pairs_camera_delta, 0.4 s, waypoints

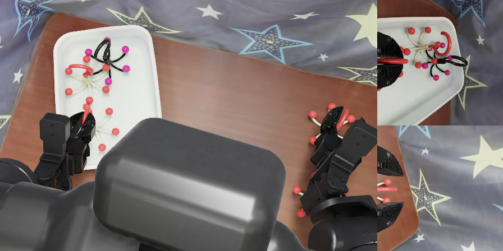R 346 -15 1015, 43 -57 70, 86 50 -11, 41. L -237 -13 1078, 13 -57 81, 98 17 -4, 8. Camera 1179, 0 -22 -98

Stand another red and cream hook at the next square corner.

R: position x=-1 y=+1 z=+1 rotation rx=-0.2 ry=-0.1 rz=+0.0 grip=+1 | L: position x=+1 y=-3 z=-10 grip=-8
